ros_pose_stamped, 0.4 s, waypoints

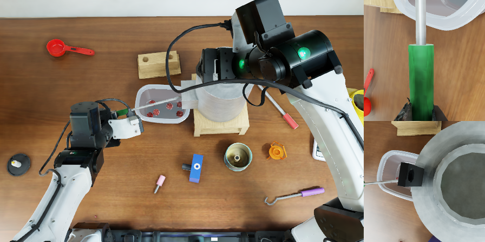R 360 -44 324, 39 37 -85, 19 -93 -32, 95. L 332 235 119, 71 -7 -70, -70 -20 -68, 14. Camera 30 33 898, 35 1 -94, 1 -100 -1
right_pose: {position: {x: 0.3596, y: -0.0444, z: 0.3236}, orientation: {x: -0.959, y: -0.061, z: -0.213, w: 0.178}}
right_gripper: {position: 0.0948}
left_pose: {position: {x: 0.3317, y: 0.2348, z: 0.1189}, orientation: {x: -0.708, y: 0.592, z: -0.318, w: 0.217}}
left_gripper: {position: 0.0145}

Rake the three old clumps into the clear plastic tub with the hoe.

right_pose: {position: {x: 0.3597, y: -0.0443, z: 0.3237}, orientation: {x: -0.959, y: -0.061, z: -0.213, w: 0.178}}
right_gripper: {position: 0.0947}
left_pose: {position: {x: 0.3303, y: 0.2452, z: 0.1179}, orientation: {x: -0.706, y: 0.597, z: -0.316, w: 0.215}}
left_gripper: {position: 0.0000}
